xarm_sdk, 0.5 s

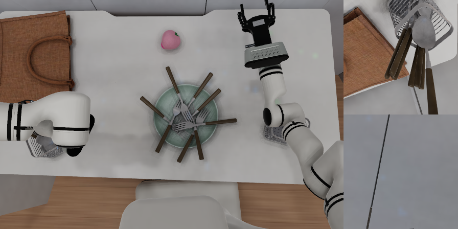R 600 -203 180, 99 12 -5, 13 -96 24, 62. L 276 435 250, 16 77 -62, -92 35 20, 14. Camera 158 -9 889, 18 6 -98, -1 -100 -6
right.set_servo_cartesian([599.8, -202.9, 180.3, 102.2, -76.1, 85.1])
right.set_gripper_position(850)
left.set_servo_cartesian([276.1, 434.8, 250.4, 162.0, 49.3, -124.7])
left.set_gripper_position(186)

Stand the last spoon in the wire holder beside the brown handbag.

left.set_servo_cartesian([271.5, 432.3, 197.5, 161.6, 49.2, -124.9])
left.set_gripper_position(172)
